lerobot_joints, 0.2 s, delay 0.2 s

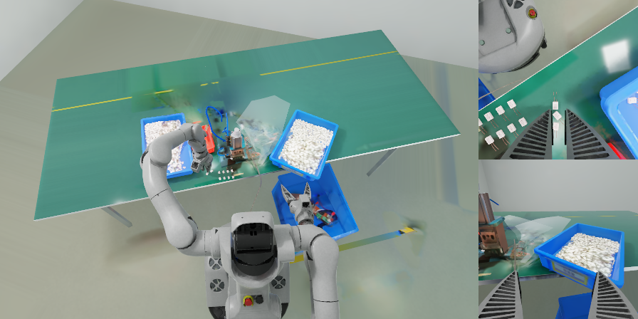R joints -129 2 8 -163 4 -16 6, 332 -256 172, 92 1 -38, 2 -100 2, 119. L joints -61 30 140 -80 43 -55 -16, 514 216 48, 2 0 -100, 39 92 1, 20. Camera -187 48 1417, 48 -2 -87, -5 -100 -1
{"right_j1.pos": -128.8, "right_j2.pos": 2.4, "right_j3.pos": 8.1, "right_j4.pos": -162.9, "right_j5.pos": 4.0, "right_j6.pos": -16.3, "right_j7.pos": 6.3, "right_grip.pos": 99, "left_j1.pos": -60.8, "left_j2.pos": 30.3, "left_j3.pos": 140.2, "left_j4.pos": -80.2, "left_j5.pos": 42.9, "left_j6.pos": -54.6, "left_j7.pos": -15.8, "left_grip.pos": 16}

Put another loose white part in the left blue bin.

{"right_j1.pos": -128.8, "right_j2.pos": 2.4, "right_j3.pos": 8.1, "right_j4.pos": -162.9, "right_j5.pos": 4.0, "right_j6.pos": -16.3, "right_j7.pos": 6.3, "right_grip.pos": 99, "left_j1.pos": -58.1, "left_j2.pos": 29.1, "left_j3.pos": 140.0, "left_j4.pos": -78.6, "left_j5.pos": 44.2, "left_j6.pos": -54.3, "left_j7.pos": -14.5, "left_grip.pos": 17}
